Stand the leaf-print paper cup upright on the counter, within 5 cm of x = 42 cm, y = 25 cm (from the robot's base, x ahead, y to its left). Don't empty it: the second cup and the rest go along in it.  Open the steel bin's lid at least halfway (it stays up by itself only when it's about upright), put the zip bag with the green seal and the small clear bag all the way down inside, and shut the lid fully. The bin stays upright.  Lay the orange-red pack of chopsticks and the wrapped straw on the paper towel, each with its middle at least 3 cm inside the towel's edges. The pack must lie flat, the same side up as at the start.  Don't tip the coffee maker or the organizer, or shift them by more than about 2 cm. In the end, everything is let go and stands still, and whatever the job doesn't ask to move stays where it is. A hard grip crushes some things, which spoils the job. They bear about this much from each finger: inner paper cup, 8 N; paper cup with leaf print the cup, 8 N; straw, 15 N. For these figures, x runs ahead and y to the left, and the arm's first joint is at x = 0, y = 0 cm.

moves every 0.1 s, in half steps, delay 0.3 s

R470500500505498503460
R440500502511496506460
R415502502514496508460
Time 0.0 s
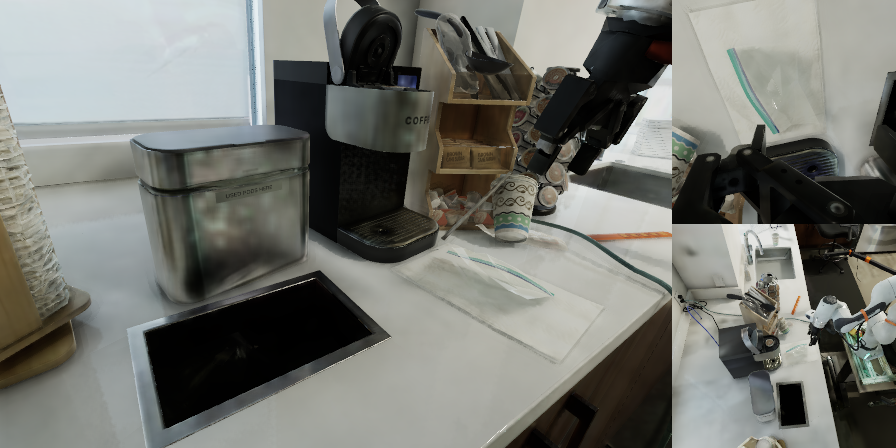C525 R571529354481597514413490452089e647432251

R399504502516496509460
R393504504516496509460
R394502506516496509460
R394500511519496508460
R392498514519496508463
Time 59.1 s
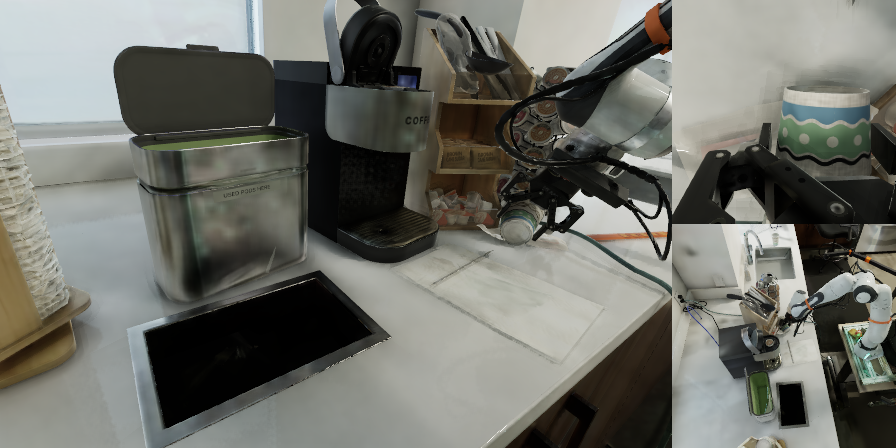C525 R600575416464591520419459543071e637447311

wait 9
R502498501500500500505
R504498502500500500505
R503498504
R504500505
R504500502
hold
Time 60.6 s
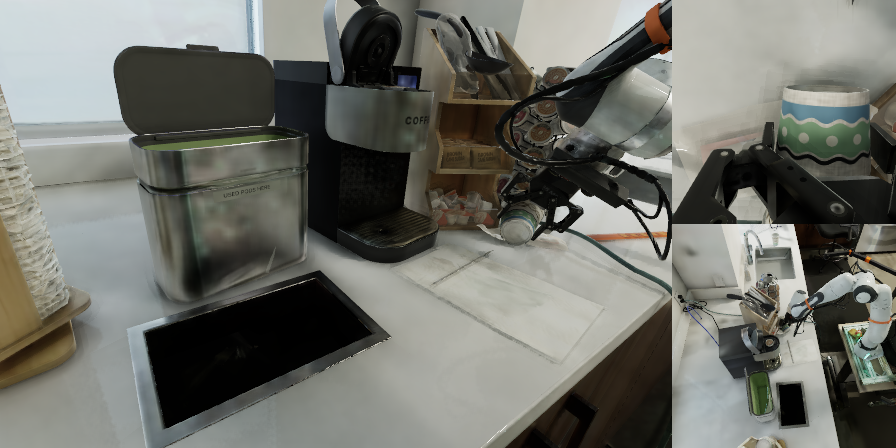C525 R600574416464591520419459543076e637447311

hold
hold
R500500500498500499495
R500500500498500499495
hold
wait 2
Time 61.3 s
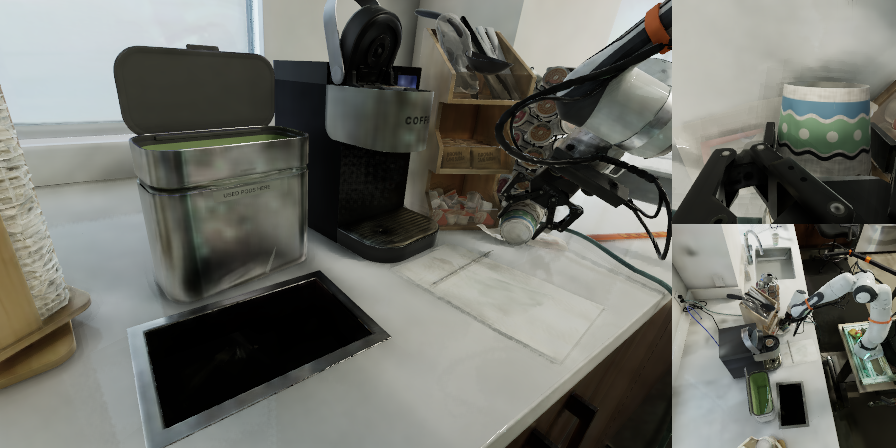C525 R601574417464591520419459543071e637447311

hold
hold
hold
hold
hold
hold
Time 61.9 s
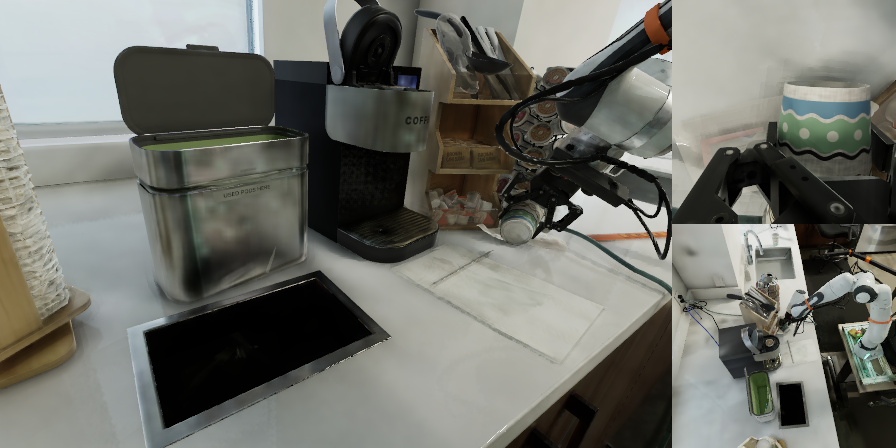C525 R601574417465591520419460542071e637447311

hold
hold
hold
R500500500500500500505
R502500501500500500505
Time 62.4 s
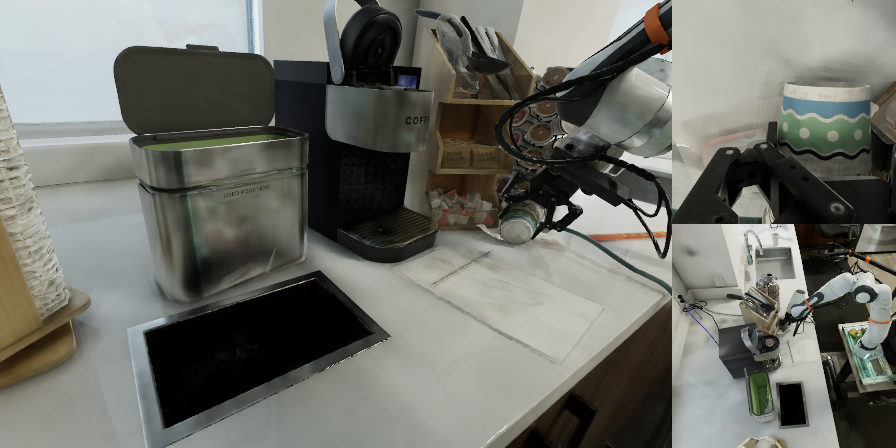C525 R601574417465592519419460543071e637447311

hold
R505500503
R505500503
R504500502
hold
hold
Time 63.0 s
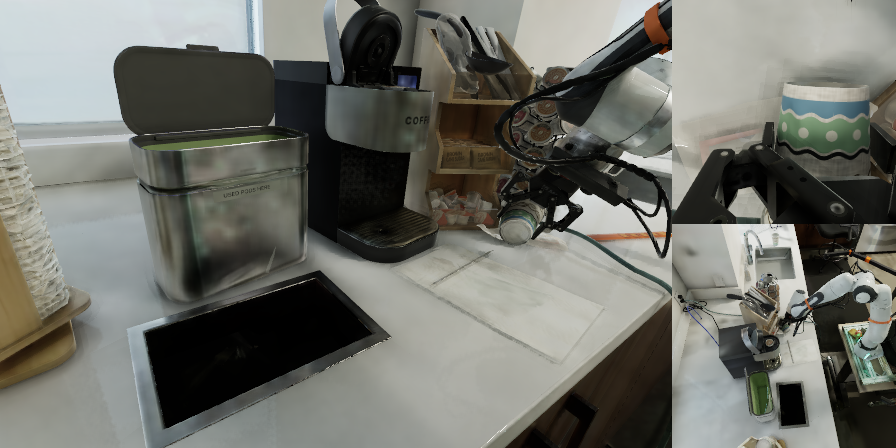C525 R601574417465592519419460543076e637447311

hold
R502502501500500500495
R502500501500500500495
hold
hold
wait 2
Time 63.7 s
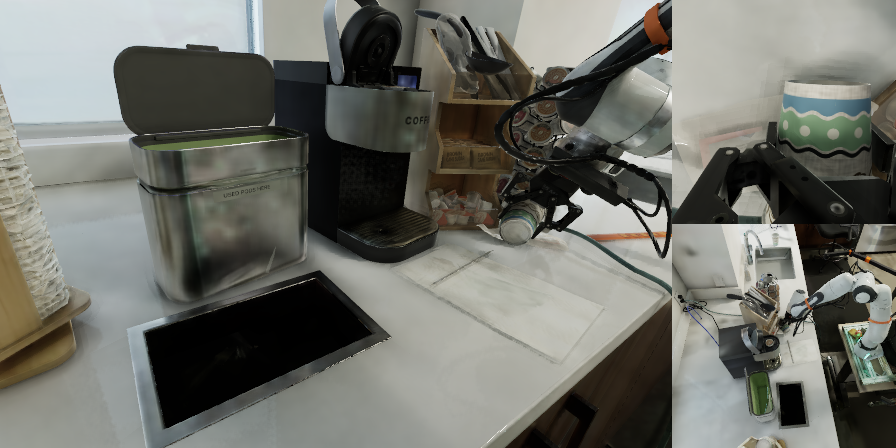C525 R601574417465592519419460543072e637447311

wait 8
R500500500502500501505
R502500501502500501505
hold
R501500503
hold
hold
hold
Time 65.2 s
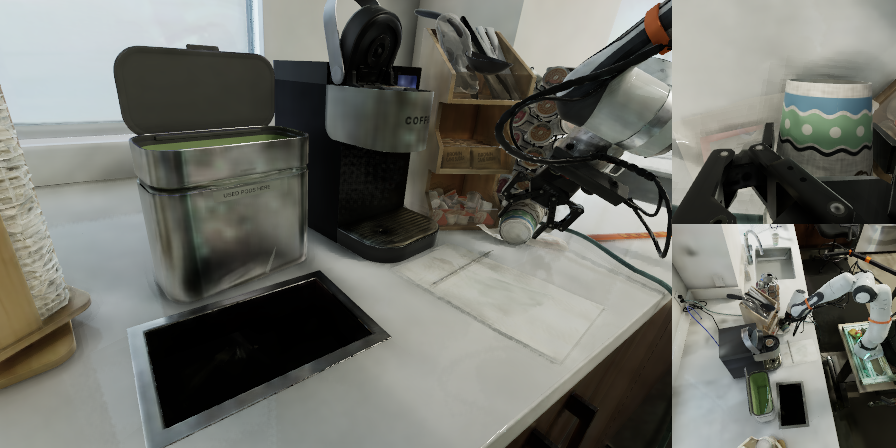C525 R602574417465592520419460543076e637448311

hold
R497500501500498500495
R497500501500498500495
hold
hold
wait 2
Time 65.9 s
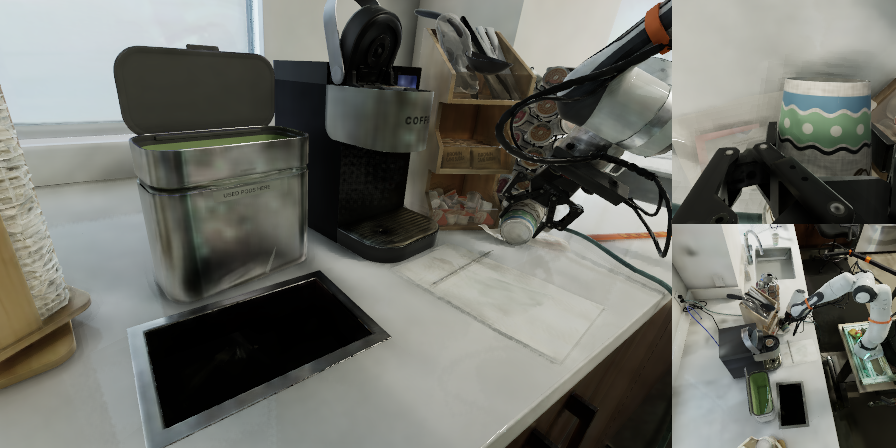C525 R602574417465592520419460543072e637447311

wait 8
R498492495514500491500
R499484490527500483500
R498476483538502475500
R496464470542504468500
R496452457538506464500
R498440449533508461500
R501438448523510467500
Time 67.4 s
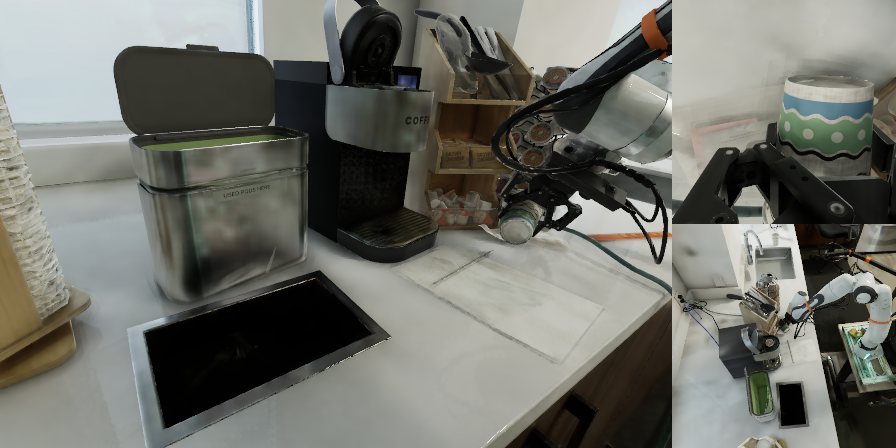C525 R602574419470591529417461539072e635447310

R502436454520512475500
R506438455518514480500
R508444461515514485500
R505444457510516485500
R502450458507516488500
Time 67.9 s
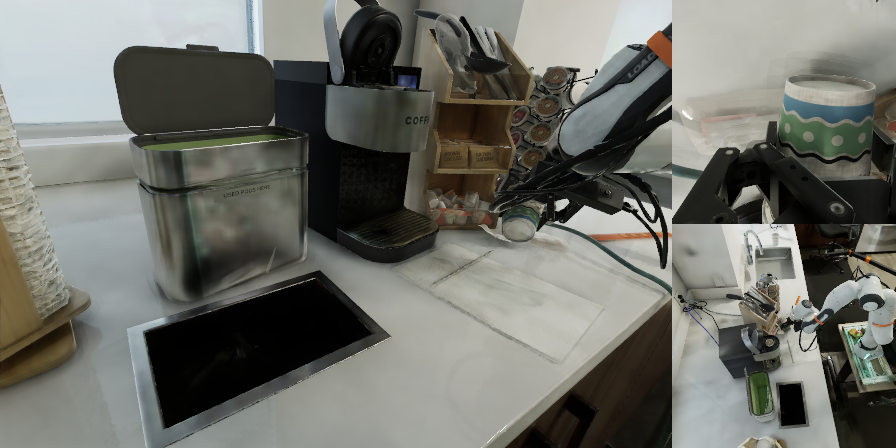C525 R601568414495590543409478535072e624442300

R502442451503522481500
R503434445502526476500
R502424442501528469500
R494438456501522482500
R491460470501514494500
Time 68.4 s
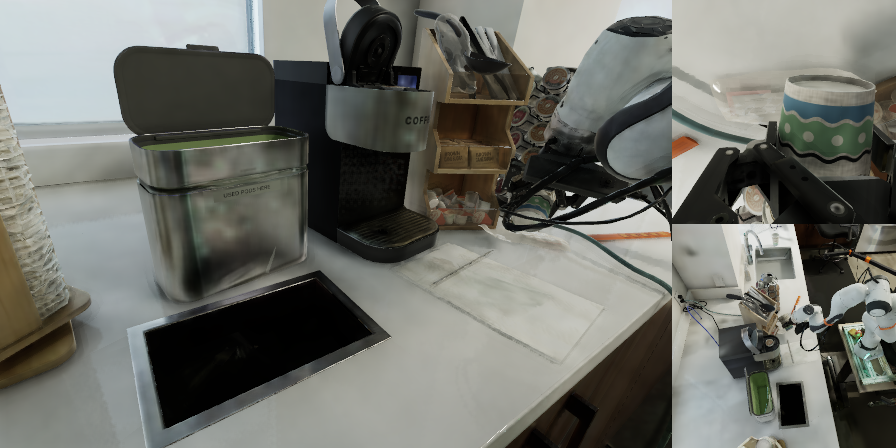C525 R603559409516587547410493543072e619439290

R495482479500508504500
R501494485499504506500
R500498484501502507500
R493498483501502507500
R492500482498500508500
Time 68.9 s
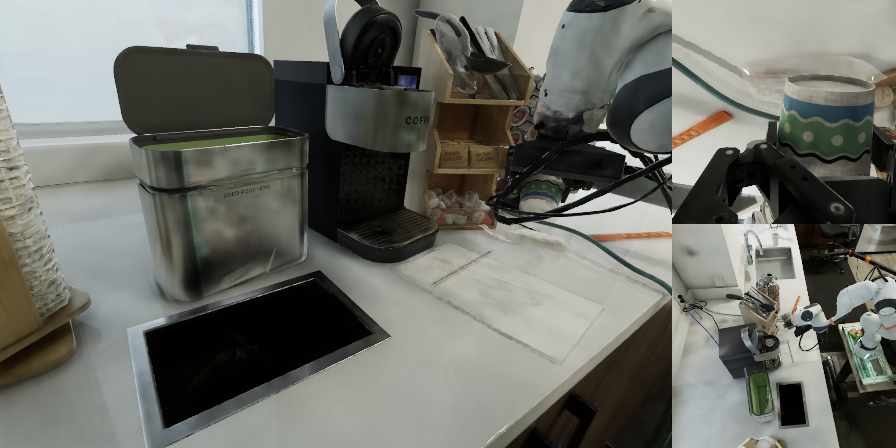C525 R603552406530584546414503551072e622436284

R492502482496500507500
R496504486
R498502492
hold
hold
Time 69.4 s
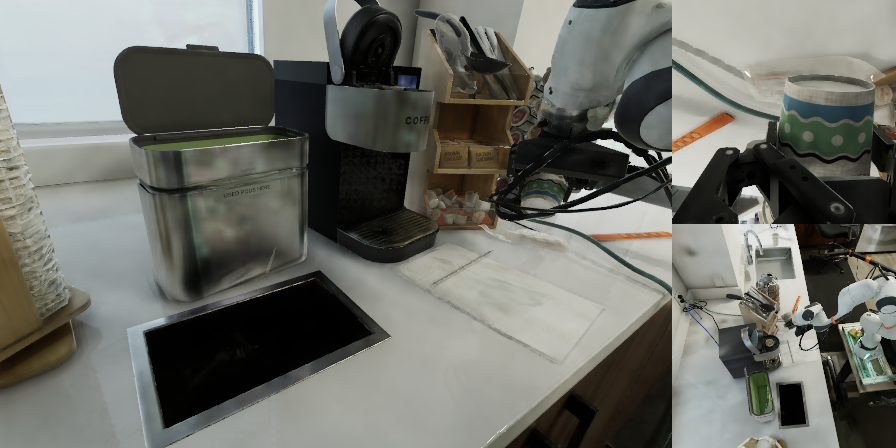C525 R603551404527584546414500551072e624436284

hold
R500500504
R502500505
R502500505
R502500505
R502500505
R502500505
R502500505
R502500505
R502500505
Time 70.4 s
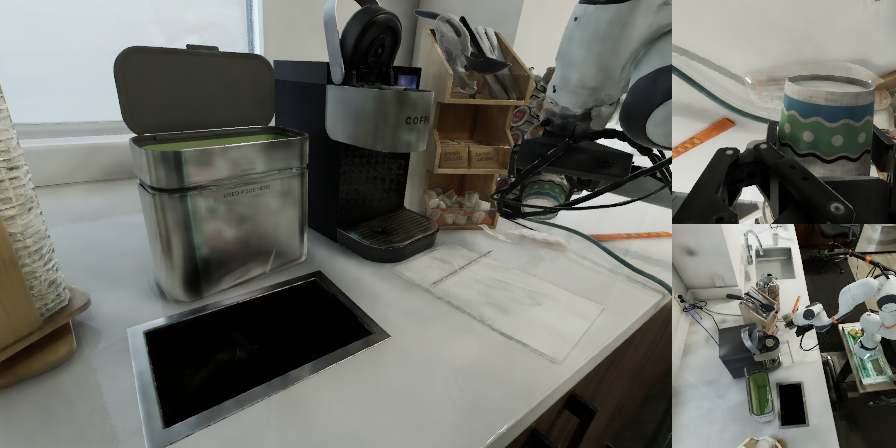C525 R603551403526585545414499551072e626435284

R502500505
R500498504
R500498504
hold
hold
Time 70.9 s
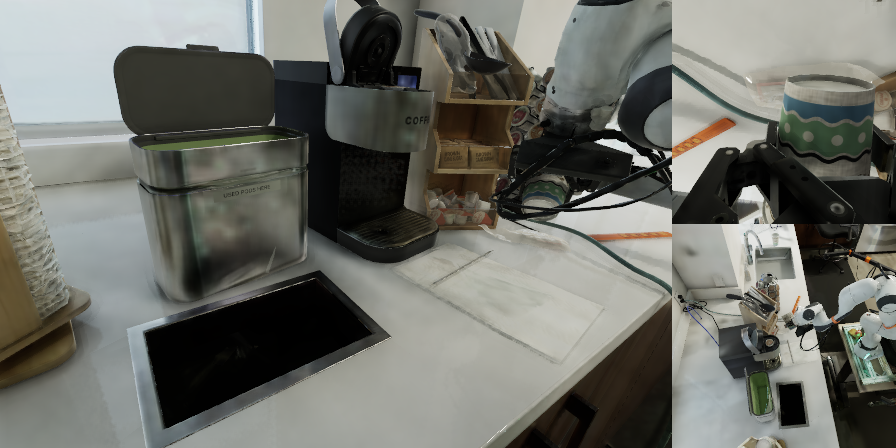C525 R603552403527585545414500551072e625435284

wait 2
R479494480502488501500
R458486459502476501500
R443482446501470503500
R431480426497466505500
R427478413495464509500
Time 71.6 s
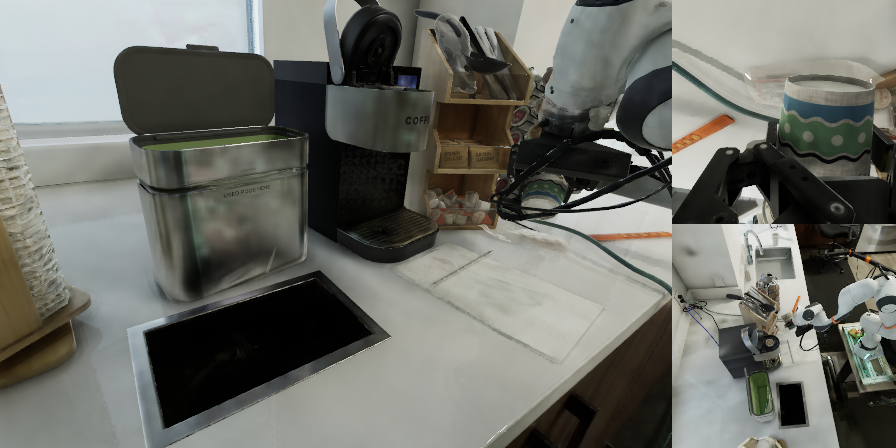C525 R602551404527583548412502547072e627435283

R431478413495466509500
R429478409499468511500
R430480407501468510500
R435482410502472508500
R438486409505474507500
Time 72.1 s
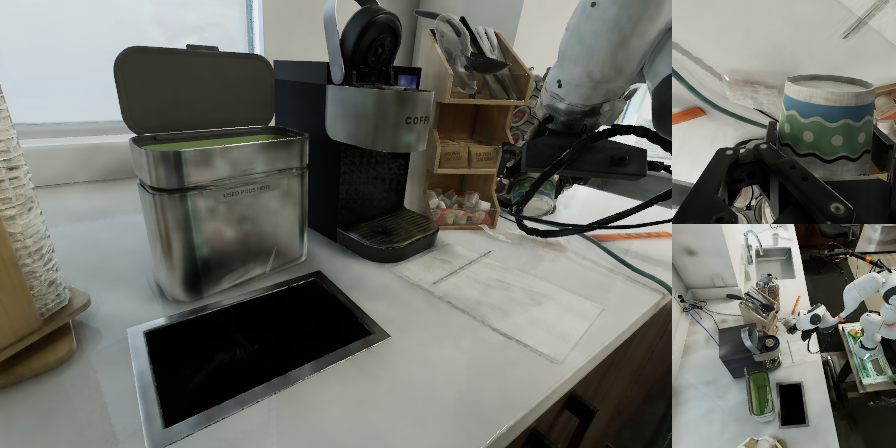C525 R591547396519583552404503529072e637433282

R439486410511478506500
R445488413511480506500
R444490411515482506500
R444492411517484507500
R447492412518486505500
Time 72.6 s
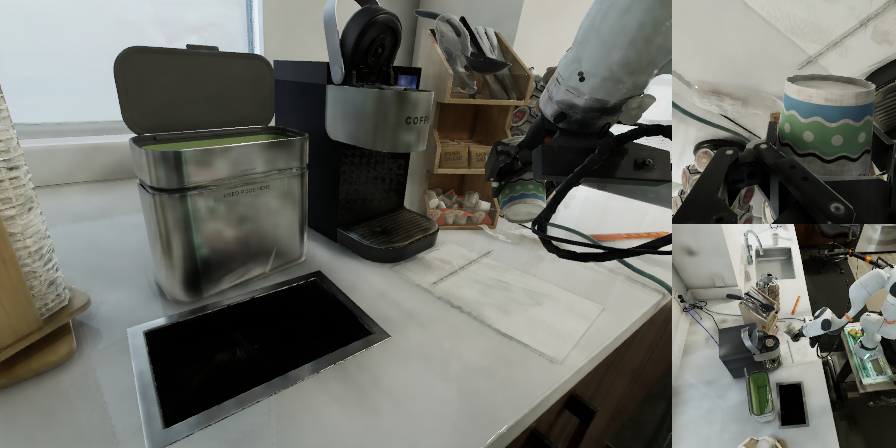C525 R578545383508582557401502512072e648433280

R447496412519488506500
R447496412522490505500
R448496415524492506500
R449496413524492506500
R445498413526492507500
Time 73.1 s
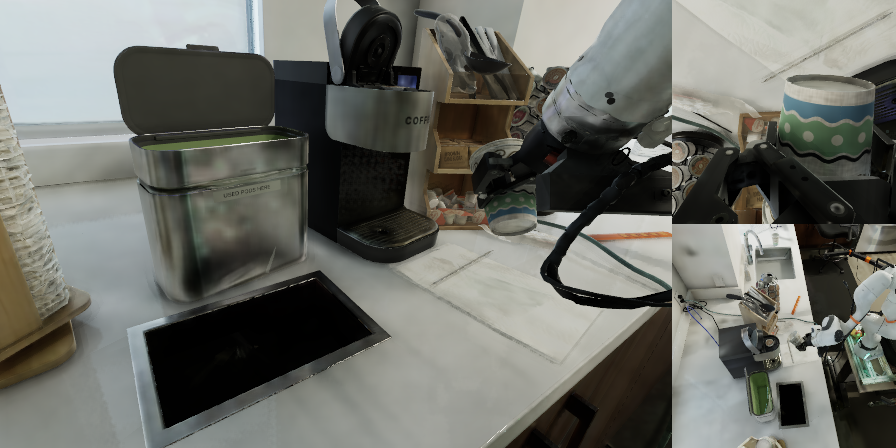C525 R565544368501575567400501501072e649433277

R445498416524492506500
R444502415526490507500
R443508417527490505500
R447510426525492504500
R444518427525492504500
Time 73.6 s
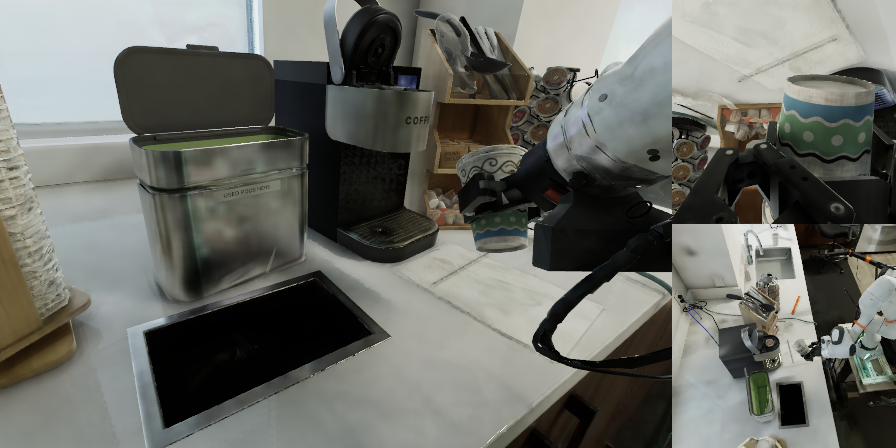C525 R554543354497564576400500496072e646432274

R441522427527490505500
R449522438524490506500
R447530437524490506500
R445536438527490505500
R453528452522492505500
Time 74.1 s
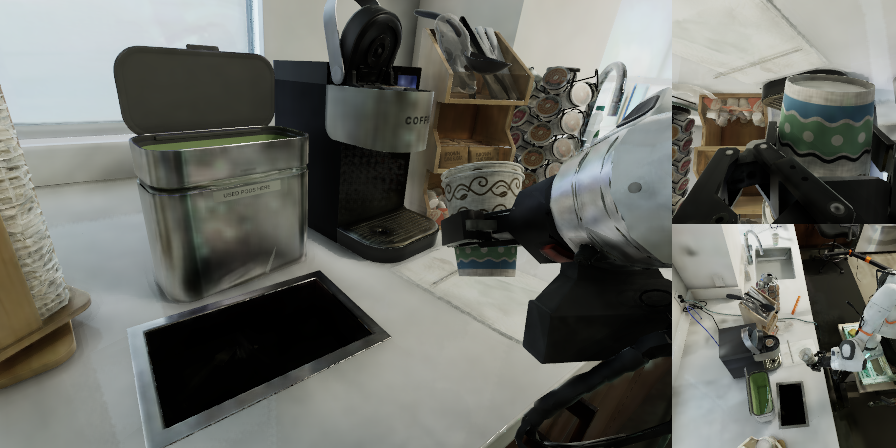C525 R546545342493554584400500492072e638432272

R450536453522492505500
R452538458519492506500
R455538462519492506500
R462528473515492506500
R465526477513492505500
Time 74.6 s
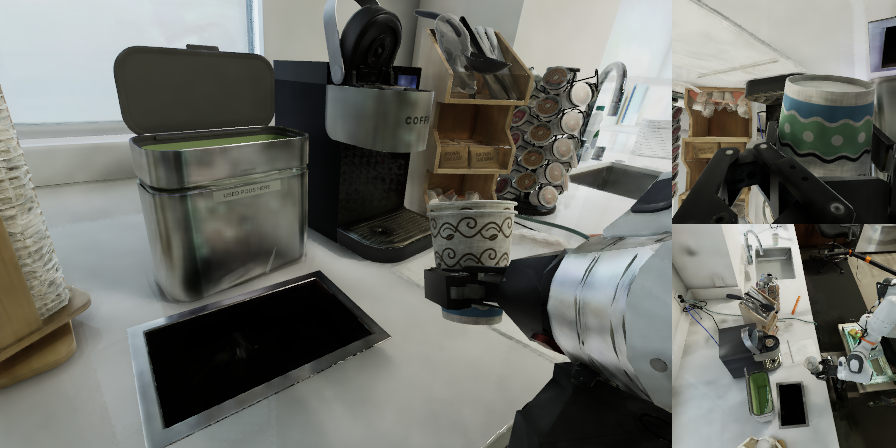C525 R539552332490543590401501488072e624433268

R468520478512492507500
R470516479512492507500
R473514479510492507500
R475514480508492507500
R476512480508494507500
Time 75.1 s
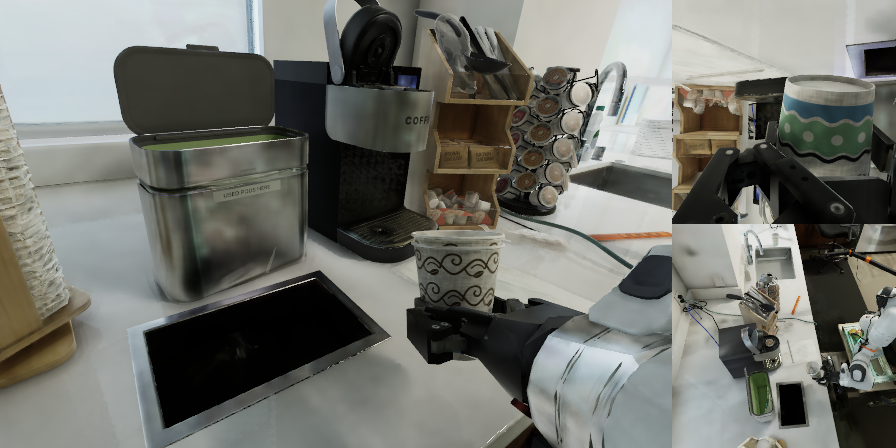C525 R535557328488537592401502486072e613435265

R478510481508494507500
R478510481508494507500
R482508483508494507500
R484506487506494506500
R487502491504494505500
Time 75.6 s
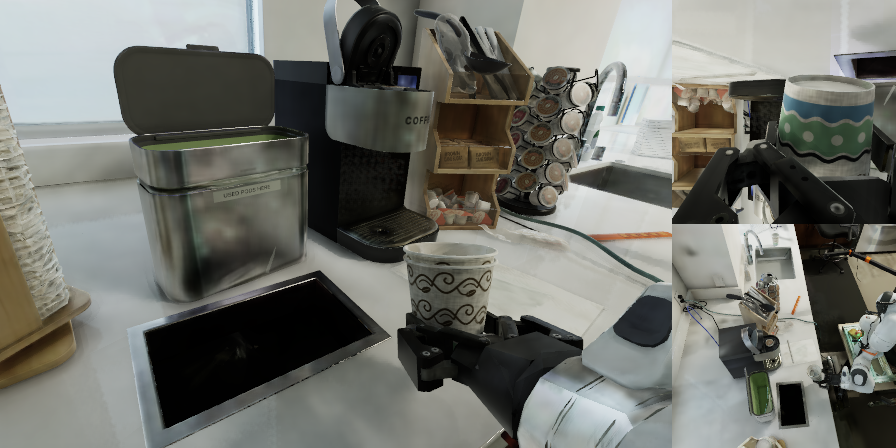C525 R532560325487533593401502485072e608438263

R489498492503494506500
R489496492503494506500
R489496492503494506500
R493498492502496505500
R497500494
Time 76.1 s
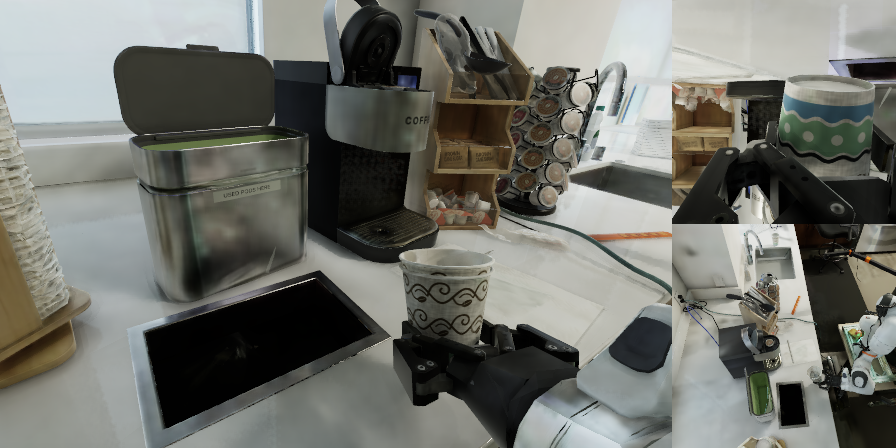C525 R532561325486532594401503484072e606439263

hold
hold
hold
hold
hold
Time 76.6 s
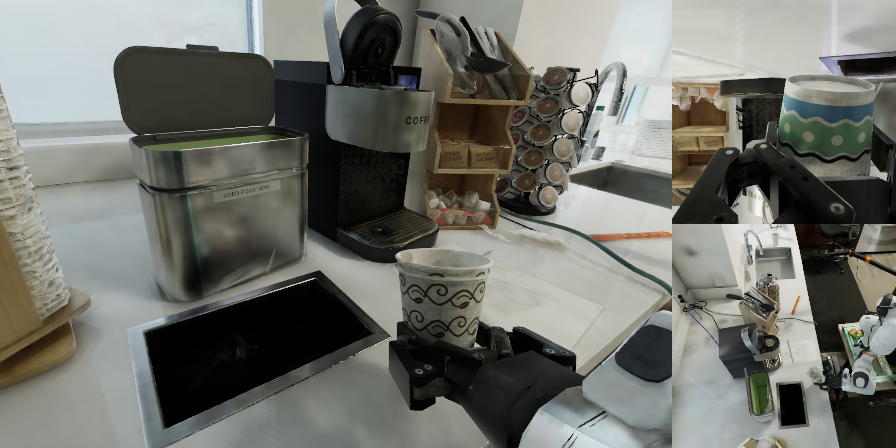C525 R530560323483531594402500483072e605439262

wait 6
R499514502
R498528504
R498528504
R496536503
R494536503
R492530502
R488524496
R487520491
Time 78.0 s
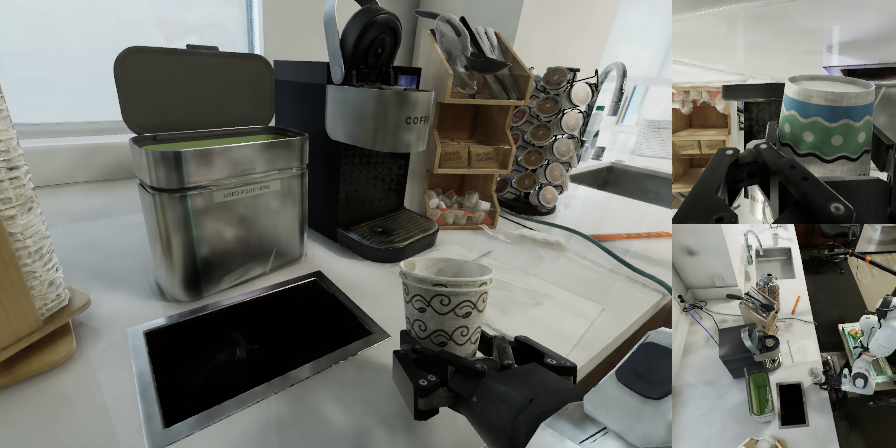C525 R531564324484530594402500483072e603440262

R486518488
R488516484
R491516484
R493516483
R493512487
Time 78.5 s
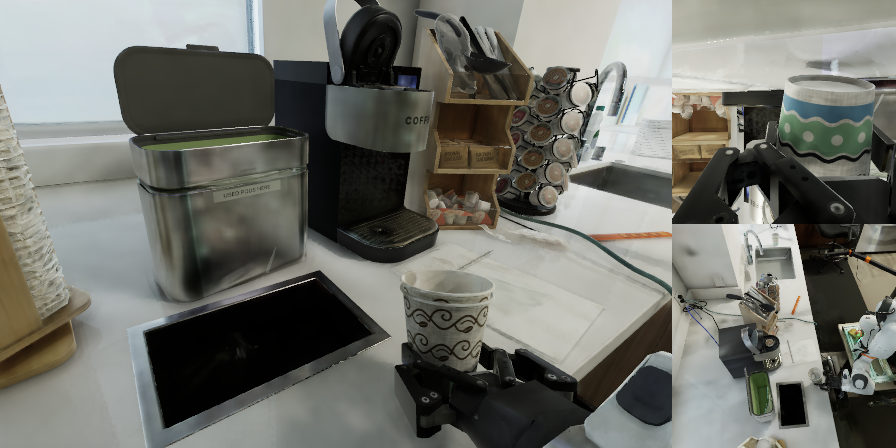C525 R532567322483531594402500482072e601441261

R495510493
R496510495
R496510495
R496510495
R496510495
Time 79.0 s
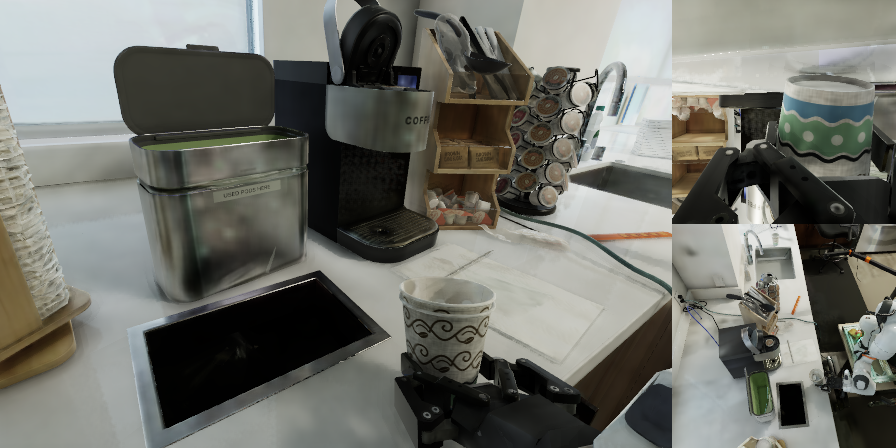C525 R531568321482530593402500481072e600442260

R495510497
R495510497
R496508498
R497508496
R499508497
R499508497
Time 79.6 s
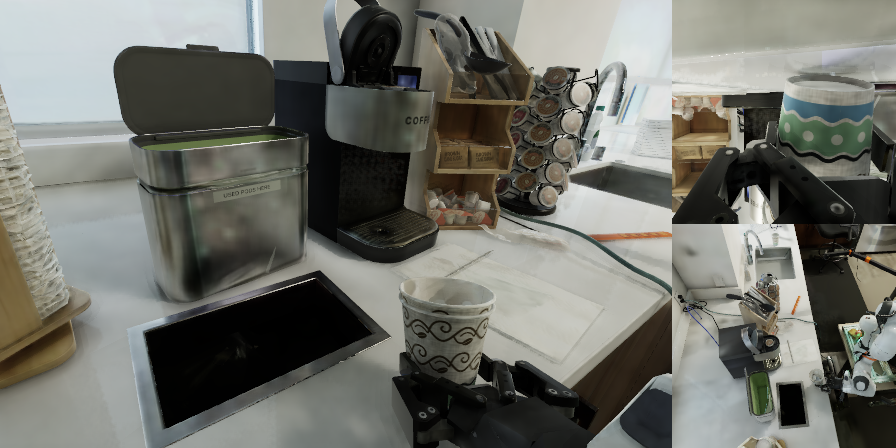C525 R531568320484530594401499483072e599442260

R501508498
R500508500
R500508500499498497517
R500508500499498497517
R500506500499498497514
R499500502498500499505
R503486474
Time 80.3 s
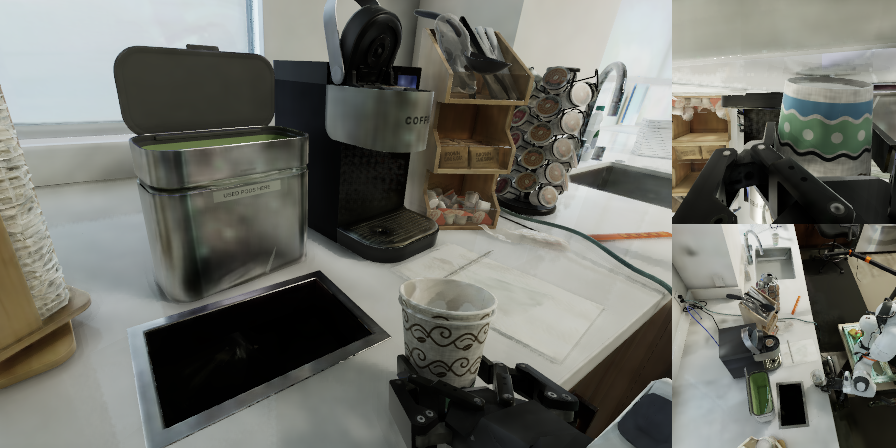C525 R531569320484530594402500483084e598443260

R507476449
R514466423
R519454410
R522446421
R534426450492498498500
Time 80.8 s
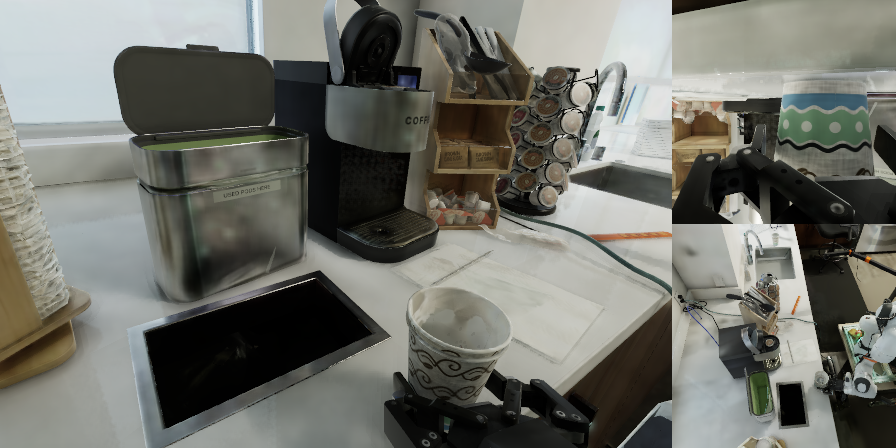C525 R531570316484531594401500483089e598443259

R547408480482498495500
R562384515468498492500
R571370536455496491500
R580364550446496491500
R588364556441494491500
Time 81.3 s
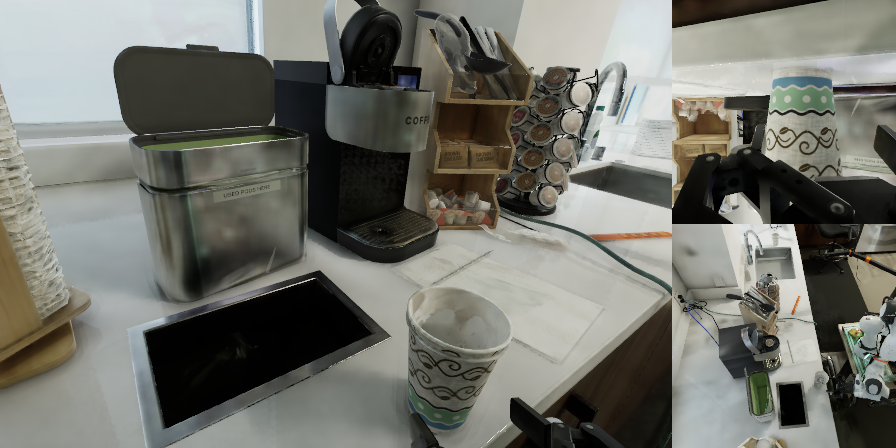C525 R532562303484537592402501482089e611438258

R593380559440490493500
R595398560440488493500
R594428562447486492500
R588454561454484493500
R577474555461482492500
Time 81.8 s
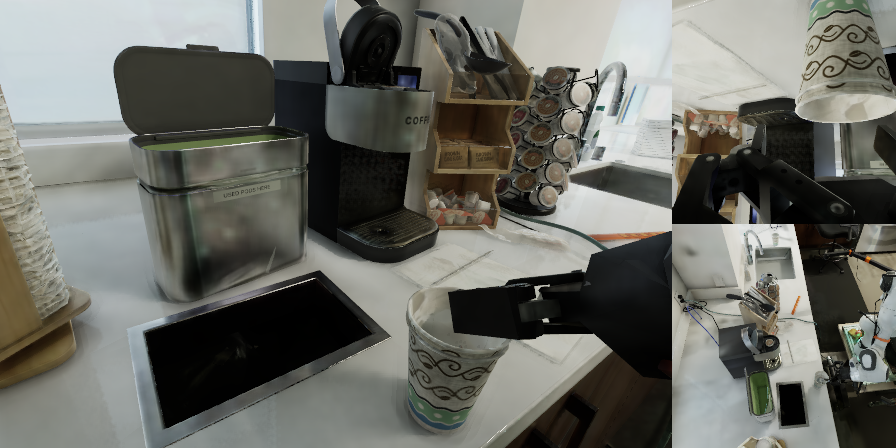C525 R541540315488566574402502482089e647432269

R570492556465482493500
R566502558465482493500
R563508564468482492500
R552508551473486495500
R548504553475486496500
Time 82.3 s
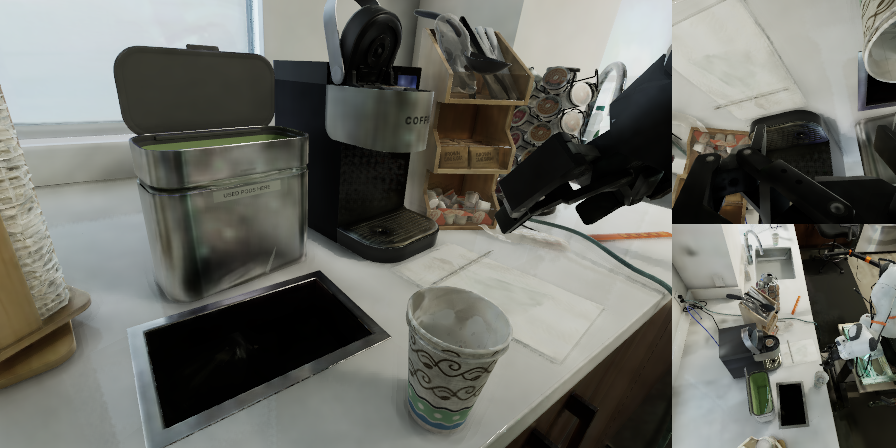C525 R553532329488583555403503474089e671438274

R548504558476484494500
R552504567474482493500
R544504558478484495500
R547506560481484494500
R550510559481482494500
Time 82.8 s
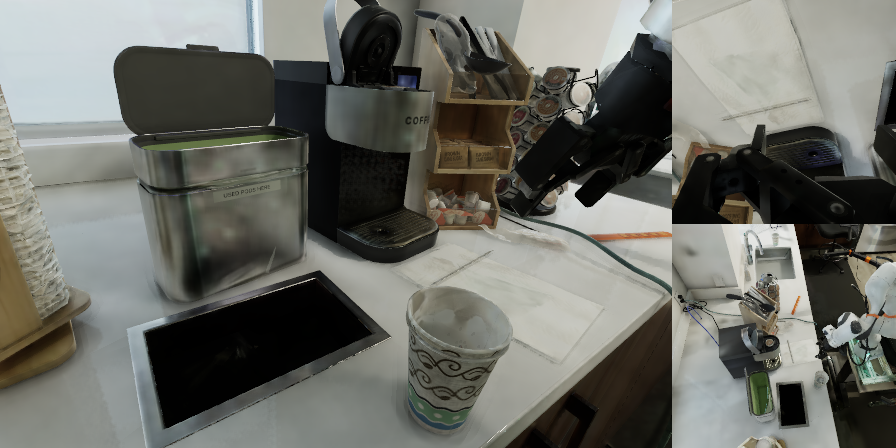C525 R562533341488591540406503466089e678442277

R556514564480478491500
R548514551483482493500
R550518550484480491500
R550522550482478490500
R556526555482474488500
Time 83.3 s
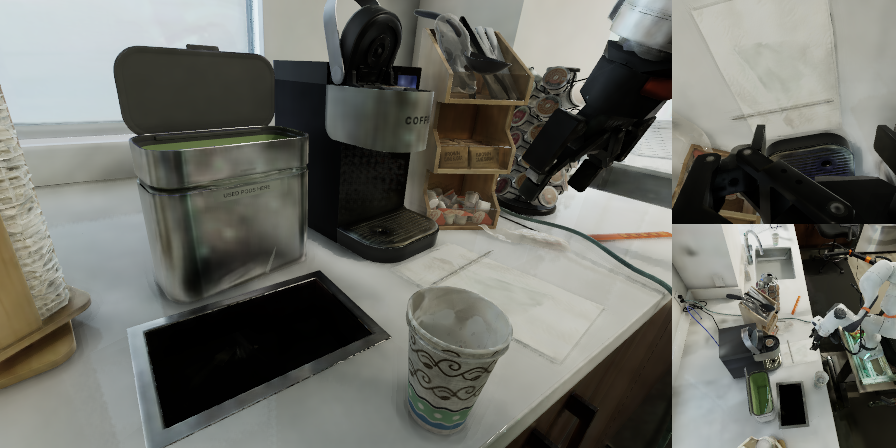C525 R571534355488595529410502457089e680443280

R548522546485478490500
R549524549487476491500
R550528550488474489500
R558532556486472488500
R549528545488476489500
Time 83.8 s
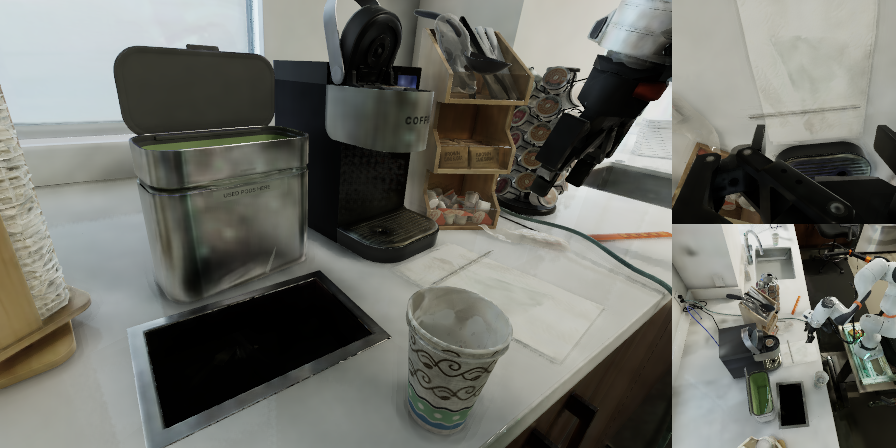C525 R580537365488597521416501446089e681445284

R550530547490474490500
R551534548490472490500
R557538554490468490500
R550534543491474491500
R551534544491472491500
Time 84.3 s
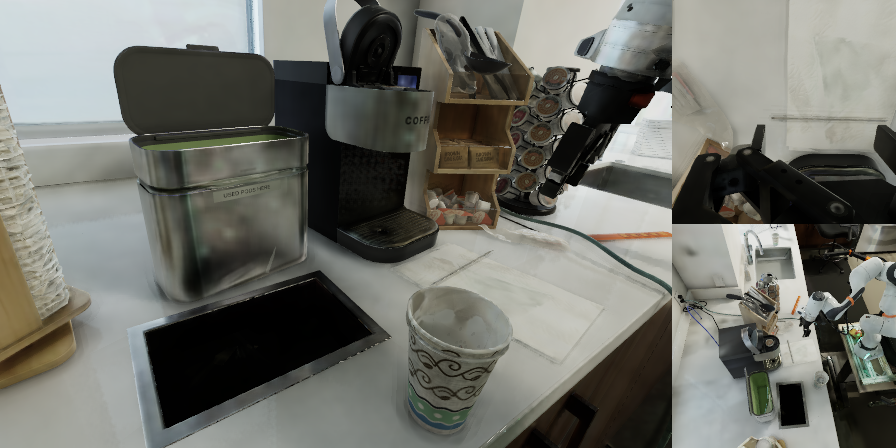C525 R588541375488598516424502434089e682447288

R552536546491470491500
R559540555491466491500
R549536545490472493500
R550538545490472493500
R550540547490470493500
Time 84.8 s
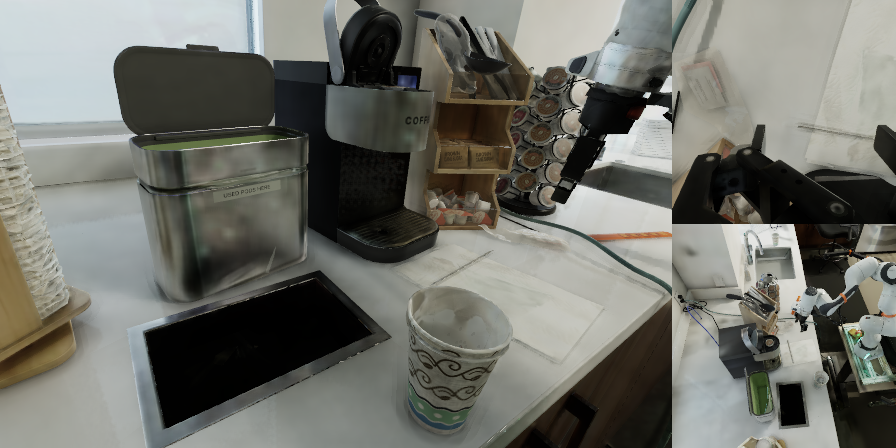C525 R599547387490599511438503421089e682450293

R553544554490466493500
R542538543491472495500
R535546549492474498500
R528550554492476498500
R524556556492478498500
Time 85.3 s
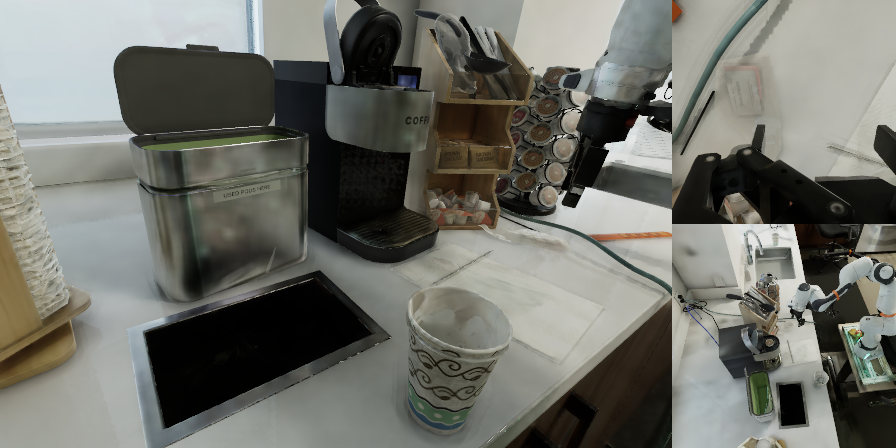C525 R610552397493599507452503412089e681453300

R514550542492484498500
R504548534491488500500
R498544529493492501500
R496542528494494499500
R497542526494494499500
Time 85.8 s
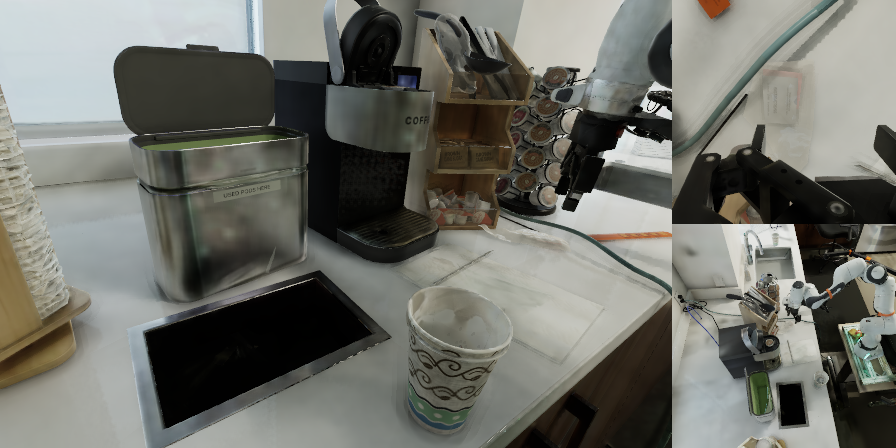C525 R615557407493600506460502408089e682458307

R498540521494496499500
R498536517494496499500
R500536513495496497500
R500534513495496497500
R499534511495496497500
